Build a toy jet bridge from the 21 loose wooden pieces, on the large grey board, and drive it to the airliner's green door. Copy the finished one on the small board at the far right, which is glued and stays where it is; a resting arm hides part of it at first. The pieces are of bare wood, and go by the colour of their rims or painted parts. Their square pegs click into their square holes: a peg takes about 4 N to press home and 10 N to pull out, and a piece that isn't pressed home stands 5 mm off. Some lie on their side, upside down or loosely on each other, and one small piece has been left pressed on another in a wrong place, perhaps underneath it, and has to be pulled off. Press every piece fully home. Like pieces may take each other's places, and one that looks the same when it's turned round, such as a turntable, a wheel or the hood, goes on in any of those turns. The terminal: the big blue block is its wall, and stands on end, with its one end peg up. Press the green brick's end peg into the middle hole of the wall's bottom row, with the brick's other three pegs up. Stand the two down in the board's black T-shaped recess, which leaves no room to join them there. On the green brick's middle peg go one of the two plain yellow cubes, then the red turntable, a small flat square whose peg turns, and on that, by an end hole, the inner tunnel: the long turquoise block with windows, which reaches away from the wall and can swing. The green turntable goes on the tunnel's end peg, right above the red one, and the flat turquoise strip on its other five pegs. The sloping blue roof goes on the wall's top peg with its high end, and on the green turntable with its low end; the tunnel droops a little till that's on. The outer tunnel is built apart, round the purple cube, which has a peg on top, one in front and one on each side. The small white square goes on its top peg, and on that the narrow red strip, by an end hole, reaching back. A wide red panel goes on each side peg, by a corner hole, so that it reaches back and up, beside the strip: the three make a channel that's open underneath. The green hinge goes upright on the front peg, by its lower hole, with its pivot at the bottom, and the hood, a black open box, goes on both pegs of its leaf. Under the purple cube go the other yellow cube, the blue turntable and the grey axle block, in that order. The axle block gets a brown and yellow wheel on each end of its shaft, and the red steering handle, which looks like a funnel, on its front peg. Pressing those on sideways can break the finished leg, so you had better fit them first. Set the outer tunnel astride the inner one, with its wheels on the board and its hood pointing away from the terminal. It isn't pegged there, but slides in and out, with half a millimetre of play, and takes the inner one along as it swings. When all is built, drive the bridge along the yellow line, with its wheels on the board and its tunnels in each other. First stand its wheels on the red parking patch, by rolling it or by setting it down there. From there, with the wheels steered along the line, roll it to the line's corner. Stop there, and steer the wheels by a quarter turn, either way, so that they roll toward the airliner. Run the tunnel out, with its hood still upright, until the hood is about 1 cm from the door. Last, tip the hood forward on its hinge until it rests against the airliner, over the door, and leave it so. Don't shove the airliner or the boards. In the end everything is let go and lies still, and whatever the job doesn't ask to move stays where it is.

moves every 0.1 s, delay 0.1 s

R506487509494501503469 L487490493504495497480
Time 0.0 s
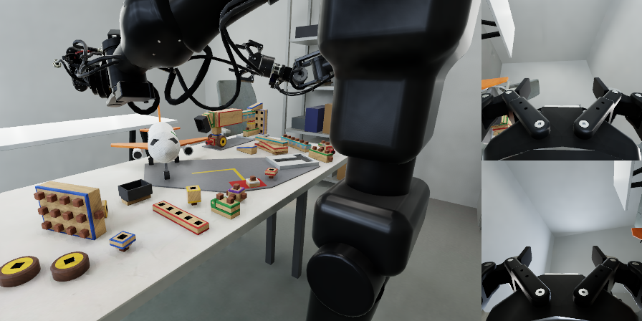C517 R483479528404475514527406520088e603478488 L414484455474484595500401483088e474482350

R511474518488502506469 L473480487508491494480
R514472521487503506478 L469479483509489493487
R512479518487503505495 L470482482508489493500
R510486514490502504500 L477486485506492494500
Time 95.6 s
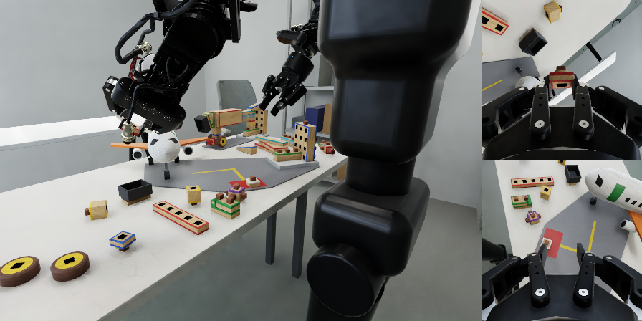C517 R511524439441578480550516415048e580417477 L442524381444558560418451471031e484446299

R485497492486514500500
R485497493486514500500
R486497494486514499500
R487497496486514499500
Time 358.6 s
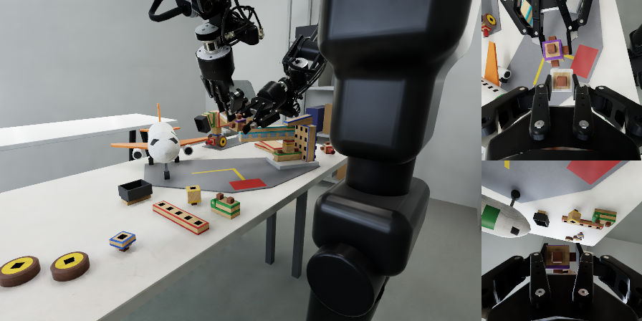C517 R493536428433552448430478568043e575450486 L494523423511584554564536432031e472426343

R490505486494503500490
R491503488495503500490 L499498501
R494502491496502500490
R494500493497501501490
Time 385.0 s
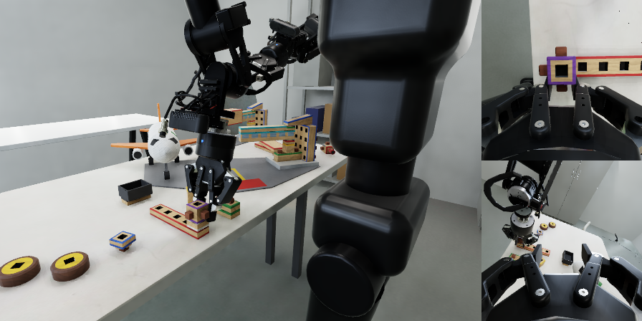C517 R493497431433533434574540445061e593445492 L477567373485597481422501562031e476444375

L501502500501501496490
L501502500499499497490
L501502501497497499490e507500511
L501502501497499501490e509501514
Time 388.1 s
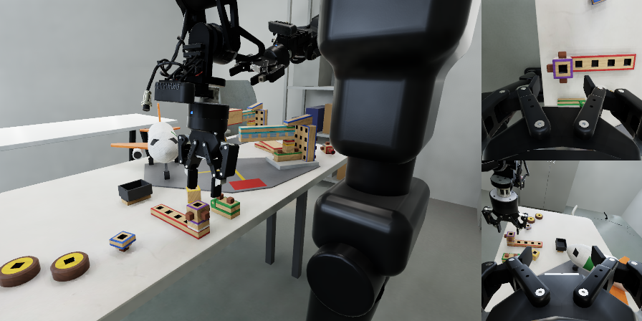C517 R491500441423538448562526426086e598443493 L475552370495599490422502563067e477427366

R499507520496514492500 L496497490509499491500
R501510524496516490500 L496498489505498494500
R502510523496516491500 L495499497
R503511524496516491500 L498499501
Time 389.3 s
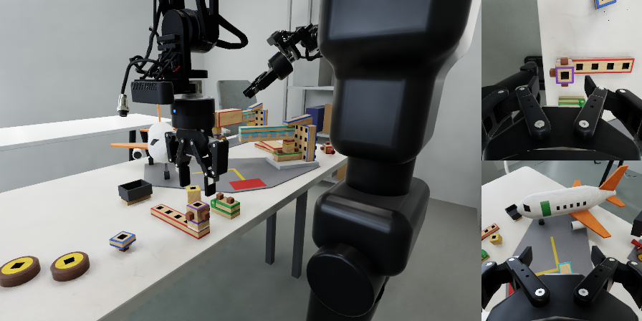C517 R497517474425566496502497400086e603442493 L475552368503600498422504563067e475424358

R509513523498516491500e498504501
R510514521497515491500e497505501
R512516522497516490500
R513516522497516490500
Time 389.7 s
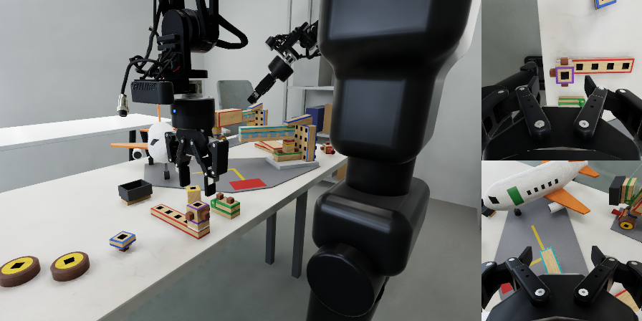C517 R503524485437577510477495403086e602442493 L475552368503600498422504563067e475424358

R513515521497516490500
R514514521497516490500
R514513520497515491500
R515513520497515491500e486490496
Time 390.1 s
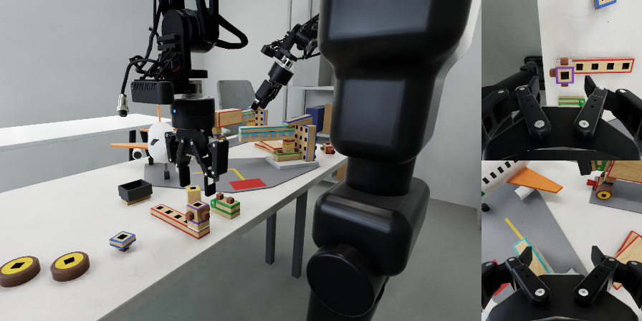C517 R511531494452586519455495411086e599442493 L475552368503600498422504563067e475424358

R516514520497516490500e483487495
R516512522498516490500
R515512520497516491500
R517514519495516491500
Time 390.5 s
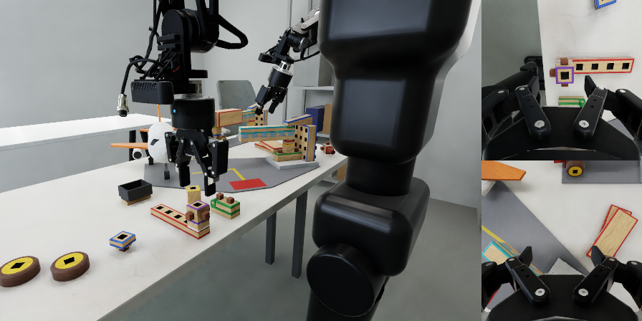C517 R520538503471593523432498427086e593439491 L475552368503600498422504563067e475424358

R518516518495516490500e483494495
R518516519495516491500e481494494
R515514519495515492500
R515516519493516492500
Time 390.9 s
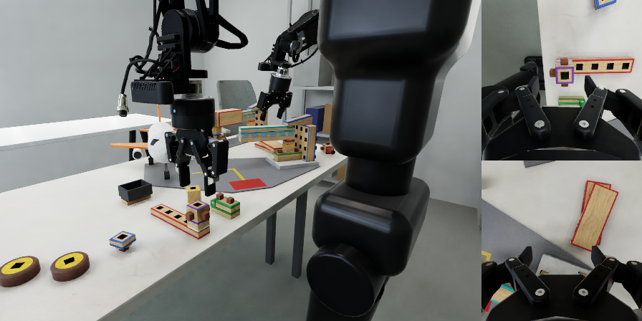C517 R528544509486597520418500442086e588440490 L475552368503600498422504563067e475424358

R516519518492516492500
R515520518492514494500
R513520515493512496500
R510517512494510497500e485511495
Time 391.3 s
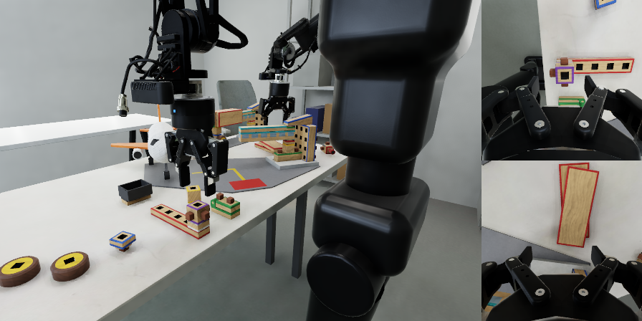C517 R535553515498600508408501462086e582445489 L475552368503600498422504563067e475424358

R506515508496506498500e484508494
R502512507498503498500
R502511503497503499500
R503510503498503499500
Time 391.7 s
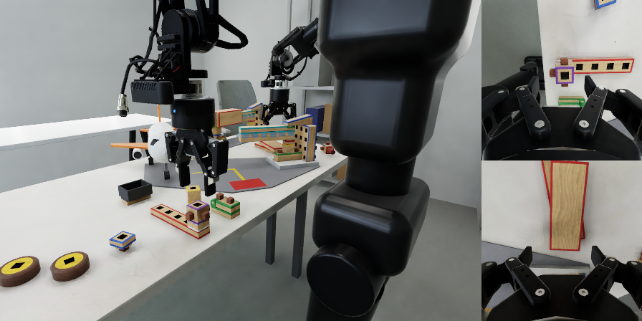C517 R537557518500600503406501467086e578449487 L475552368503600498422504563067e475424358

R502509503498502500500e490505495
R500508501498501500500e488504494
R502506504500501499500
R500506502499502500500
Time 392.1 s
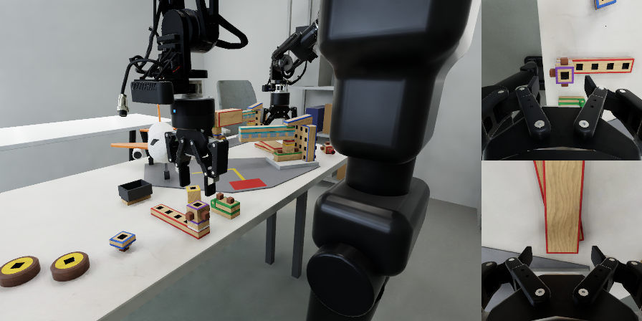C517 R537560518500600501405500470086e575451486 L475552368503600498422504563067e475424358

R501506501
R500504501e493503496
R499501499e493500496
hold
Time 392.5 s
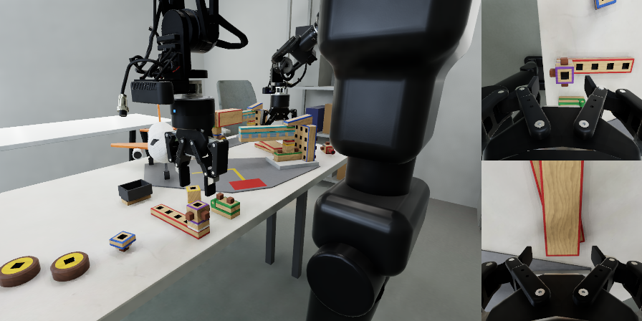C517 R538562519500600500404500471087e574453486 L475552368503600498422504563067e475424358

hold
hold
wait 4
R500509500 L500509500
R500517500 L500516500
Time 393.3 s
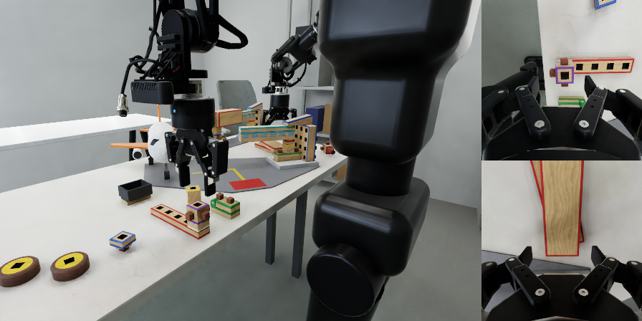C517 R537563519500600501404500471087e573454485 L474554368503600499422503562067e474426358

R502518499 L502517500
R502514499 L503514500
R501511500 L502512500
R501510500e493512494 L502510500
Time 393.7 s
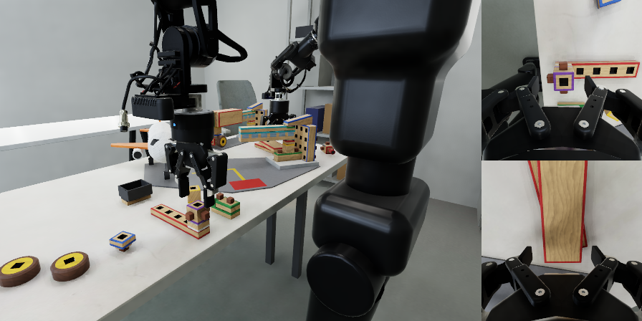C517 R537569518500600500404500471087e572459484 L474559368503600498422503563067e472430360

R501509500e493511494 L502509500
R502506501 L502506500
R501506500 L502506500
R500507500 L501507501
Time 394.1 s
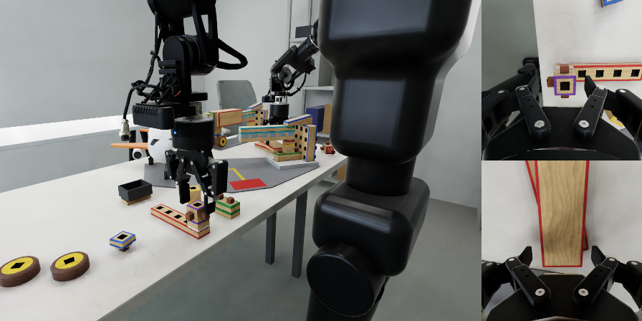C517 R537571519500600501404500470087e571462482 L474561368503600498422503563067e472433361

R501508499 L502508501
R501505499 L502505501
R500502499499500499460e498506497 L502503501500500500460
R500501500499500499460e498505497 L501501501500500500460
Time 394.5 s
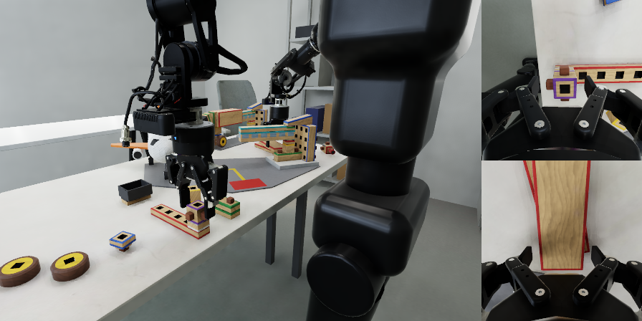C517 R537572518500600500404500471076e571464482 L474563368503600498422503562057e471434361

R501501501500500500460 L502501500500500500460
R502501501500500500460 L501501500500500500460
R502501500500500500460 L501501500500500500460
R502501501500500500460 L501501500500500500460
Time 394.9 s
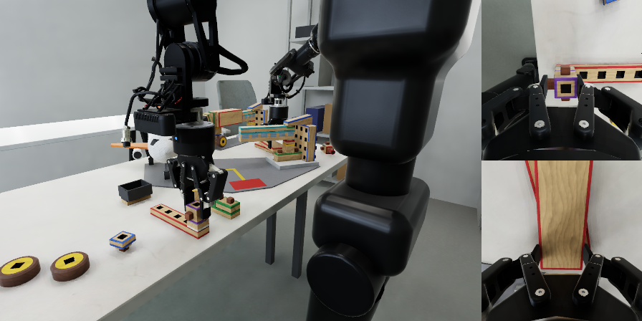C517 R537573518500600500405500470063e570464481 L474563368503600499422503562042e471435362

hold
hold
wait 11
R501484500500502501490 L501484502501502500490
R500467499499503502490 L501468503501504500490
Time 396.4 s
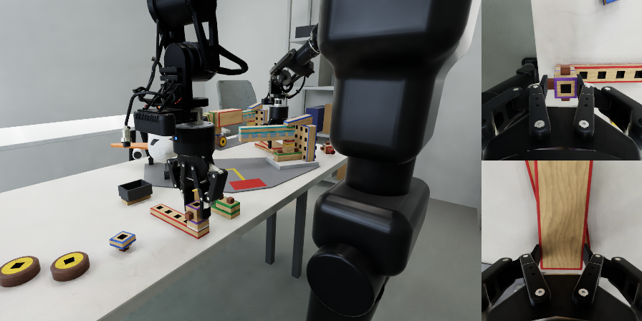C517 R538569517500600499404500471063e572460483 L475559368503600499423503564042e473431361

R493464500496507507490 L499472510503510501490
R489473498494512511490 L499484516505516502490
R488480494493514512490 L502492517506518501490
R486480493493514512490 L502493516505518501490
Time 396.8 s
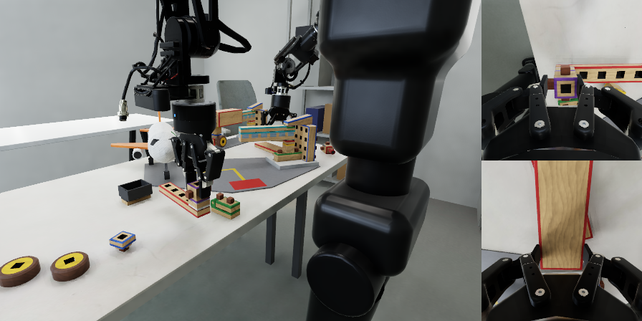C517 R533560515485599492402485488063e576450486 L475553375502600505439497579042e475425360

R484480491492513512490 L502494515504518502490
R482481491492513512490 L502494516505518502490
R480480490492513513490 L503495515505519501490e502497502
R479479489492513513490 L503495515504519502490
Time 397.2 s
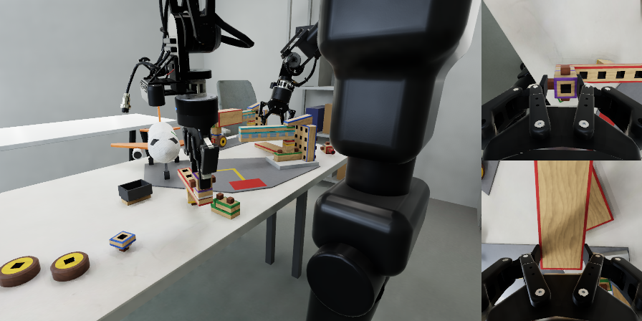C517 R526553511469594486405470506063e581445489 L476551381502599511460491591042e476423362

R478478489491513512490e509488502 L503494515504518502490
R477477489491512512490e507489501 L504494516504518502490
R479477490491512511490 L503494515504518502490
R479476490490513511490 L503494515504519503490
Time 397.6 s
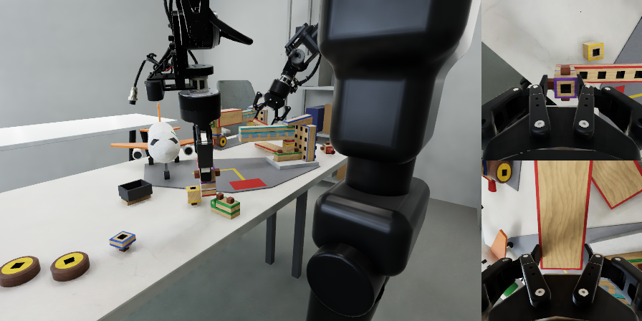C517 R516545505451585482414457528063e585441490 L478548388503599516486485598042e478422364

R477474489490513511490 L502494514503519503490
R478473489490512510490 L503494513503519503490
R478472489489512510490 L502494513503518503490
R478472490488512510490 L503495513503518503490
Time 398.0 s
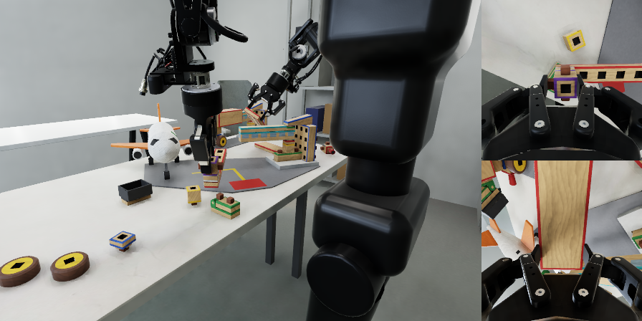C517 R505533499435573479430451552063e590438490 L479545395503598520516480597042e481420367

R480472490488512509490 L503495514503519504490
R481472490488512509490 L503494513502519504490
R482472489487512508490 L503494513502518504490e504496503
R484473489486512507490 L503494513503518504490e503497502
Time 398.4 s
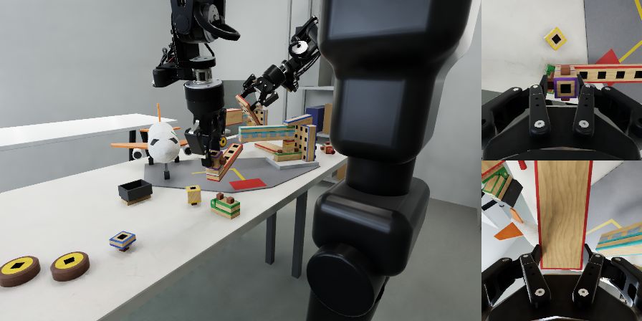C517 R497524495425562480444455569063e593437491 L481543400503598521540479589042e483418369

R485474489486511506490 L503494513503518504490
R486475489486510506490 L502494513502518505490
R487476488485510505490 L503495512502519505490
R489477487484510503490 L504494513502519505490
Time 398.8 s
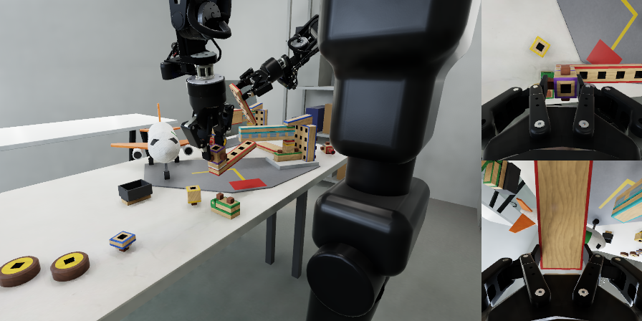C517 R491514490417552480459468586063e596436491 L483541405503597524563479575042e485417371

R491479485484509502490e510502502 L502494512502518505490
R491480484483508502490e509503502 L502494513502518506490
R493484483482508501490 L502495512502518506490
R495487482483507500490 L502494513502519506490
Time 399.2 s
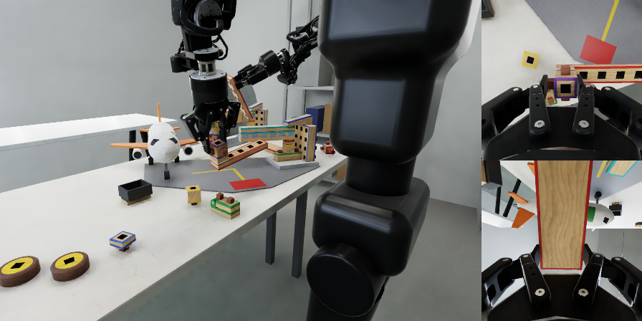C517 R487506482413545478472493596063e598436492 L485538410502597526584484552042e489415374

R497488480483506499490 L501494513502518507490
R498490479482505498490 L501494513502518507490
R499492477482504497490 L502495512502518507490e503497501
R500494476482503496490 L501494512502518508490e502497499
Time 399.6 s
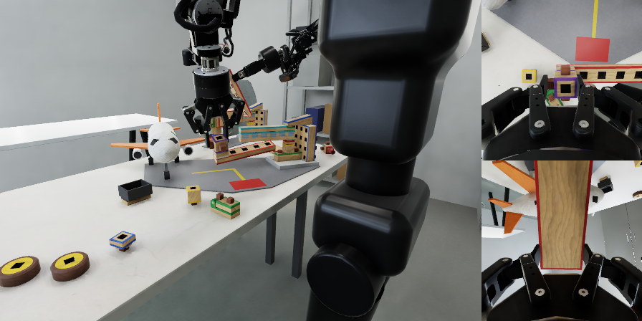C517 R486503474413542474479516596063e599437492 L485537414499596528595492531042e492414377

R501496474482502495490 L501494513502517508490
R502498473482502494490 L501494513502517508490
R503502470483500494490 L501494513502517508490
R503504469483500493490 L501494513502517508490e502497499
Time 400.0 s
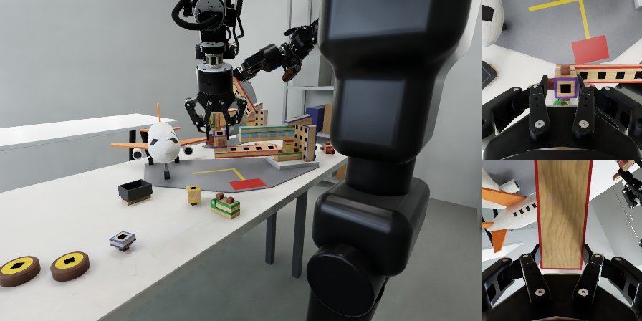C517 R487502462416541465484542589063e598438492 L486534418495595531600503507042e494413377

R504509468483499492490 L500494513502517509490e500497497
R505511467483499492490 L500493514503516508490
R506517469485499490490e494517502 L500493513502515508490
R507521470487498490490e494520502 L500494512502515509490
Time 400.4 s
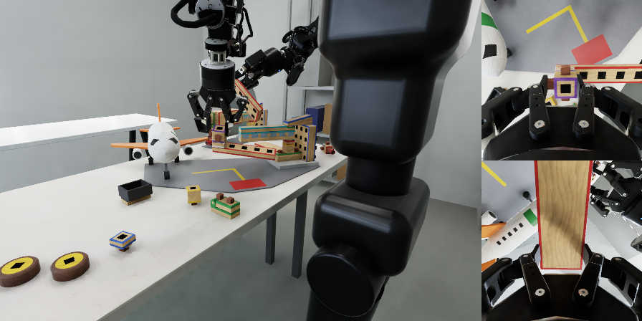C517 R489507449422543455490564577063e595442492 L486532423492593535598515484042e495412377

R505516479491499493490 L501496509502511506490e498499497
R505521484494499493490 L501496507501509505490e494500494
R505526483495499492490 L501496508502510506490
R506529482495499491490 L501496509502510506490
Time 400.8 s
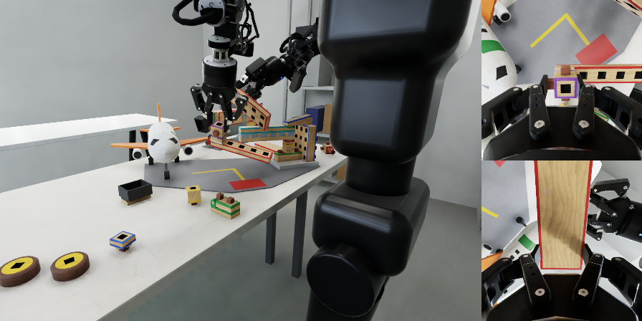C517 R492515441427545449497572569063e593448492 L486530426488591540592525469042e496411378

R503526485497499493490e494523499 L502495510502512508490
R500524488499500495490e496524499 L501493513502515510490e499499498
R499513493499501497490 L502496508501510506490e493500494
R500504497 L501495509502508505490
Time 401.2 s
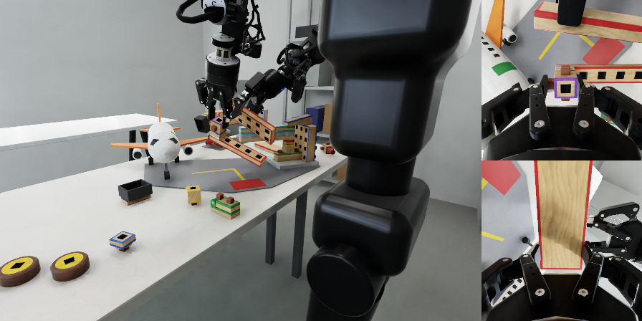C517 R493525436431550447503574567063e590454492 L487528430486589544582536455042e498411378

R498498501 L500494511503512508490
R499498501e504507501 L501493514503514509490
R499498500e505509501 L501495510502512508490e497501498
L501495509502510507490e493501495
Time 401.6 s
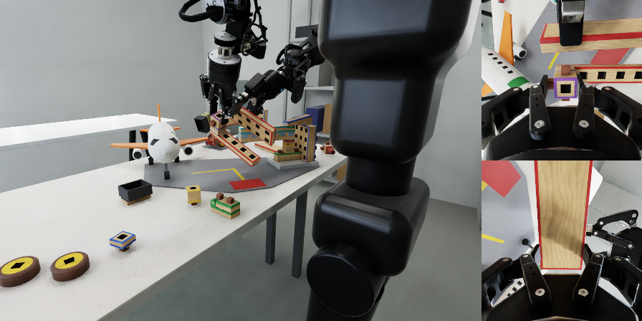C517 R493524436431550447503574567063e590456492 L487526434483585550567547443042e498411378

L501497505502505503490
L502499503501503502490
L503498504500503502490
L505497505501504503490e495501496
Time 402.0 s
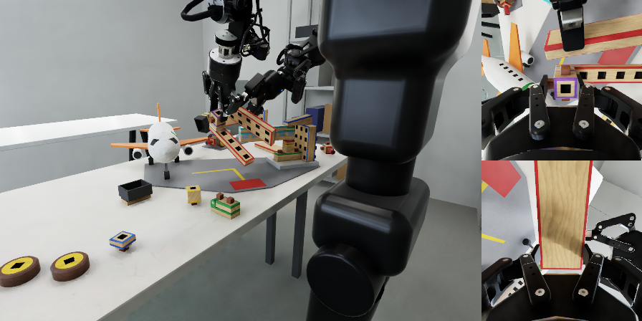C517 R493524436431550447503574567063e591457492 L487525436483583553562551440042e496411377

Re505509500 L505496506501505503490e493501495
Re505510500 L504498504501503501490
L502499502
hold
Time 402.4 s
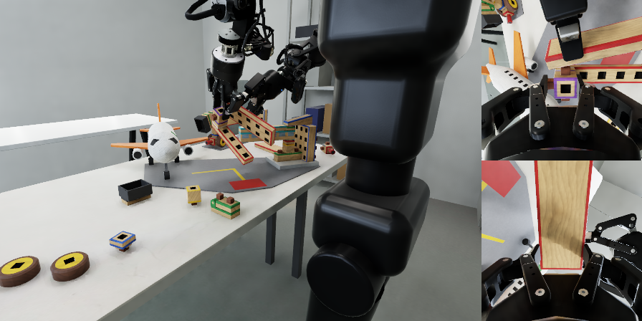C517 R493524436431550447503574567063e592459492 L488524438483582555557554438042e495411377

hold
hold
R499501500 L503500501
R499502499499500501490 L505500502
R498502499 L505499502
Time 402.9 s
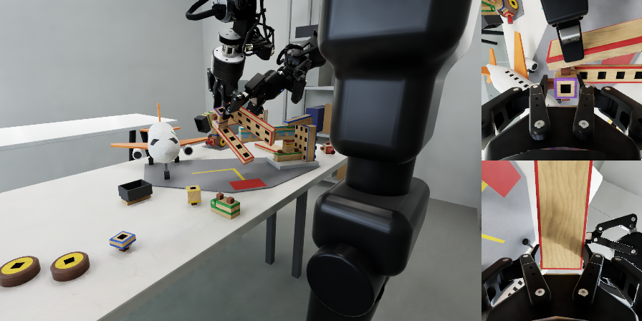C517 R493525436431550447503575567063e592459492 L489524439483582555557554438042e495411377

R497502497 L504499502
R498502498 L502498501e493501494
R500503499 L501497501e491501492
R502504500e504508500 L500495501
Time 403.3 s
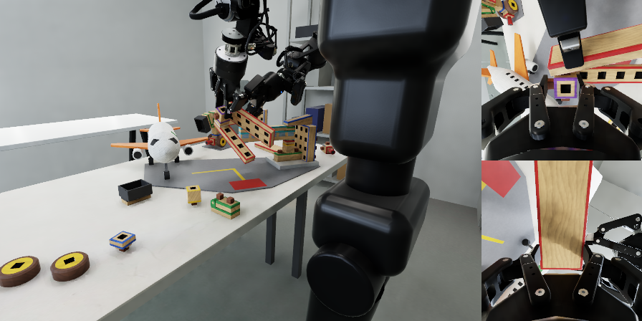C517 R492525436431549447502575566063e592461492 L490523439482582554557554438042e495411376

R503505500e505509500 L500495501
R501504499498501503490 L500496502502500497490
R500505500497502505490 L500498502504499494490
R500506499496502505490 L501499502505498493490
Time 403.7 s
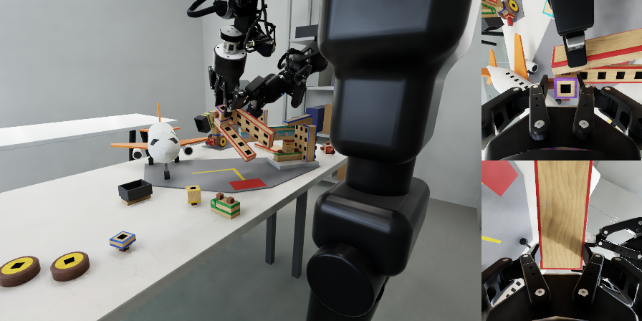C517 R492525435428544446499577564063e594464492 L490522439485582556559552439042e492411374

R500506499496502505490 L501500502505498493490
R499506499497502505490 L501500501505498493490
R499505499497502505490 L501500501505498493490
R499503499498501503490 L501501501503499496490
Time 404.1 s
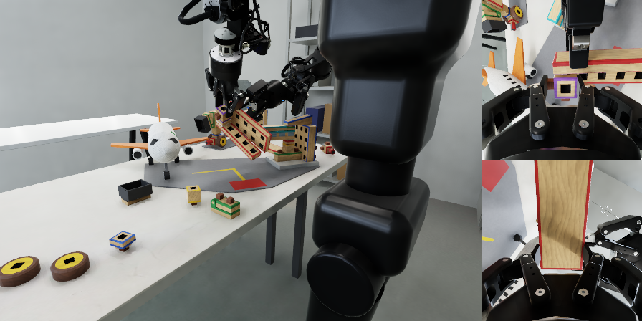C517 R491525435423534446493580560063e595468491 L490522439492579561566550444042e488413371

R500502499 L502502501
L501501501
hold
hold
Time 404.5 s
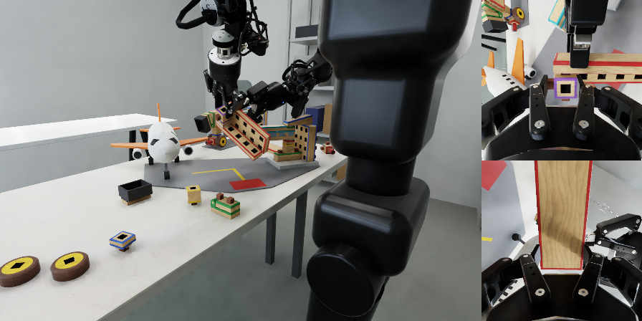C517 R491525435423534446493580560063e595469491 L490523439492579561566550444042e487414370

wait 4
R499500499 L502499502
L503498503
R499500497499500500490 L505497504501500499490
R498500496498501501490 L507496505502499499490
R499500496498500501490 L506497505503501499490
